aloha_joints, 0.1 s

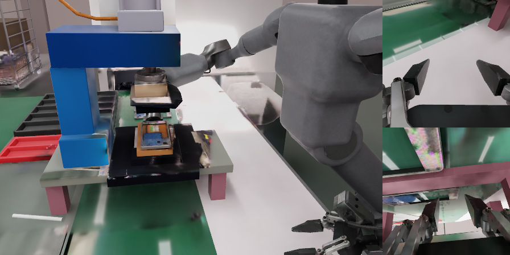R joints -13 39 -30 83 -150 10 63, 481 -78 29, 0 78 -63, -100 -1 -1, 43. L joints 16 29 80 -114 -61 -42 23, 238 393 75, 72 -50 -47, -58 -82 -1, 73. Camera 499 821 514, -14 -91 -40, -99 15 0
[0.275, 0.513, 1.393, -1.994, -1.057, -0.735, 0.394, 0.83, -0.224, 0.684, -0.516, 1.450, -2.616, 0.181, 1.101, 0.49]

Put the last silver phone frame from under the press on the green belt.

[0.275, 0.513, 1.393, -1.994, -1.057, -0.735, 0.394, 0.83, -0.221, 0.707, -0.558, 1.447, -2.608, 0.182, 1.062, 0.49]
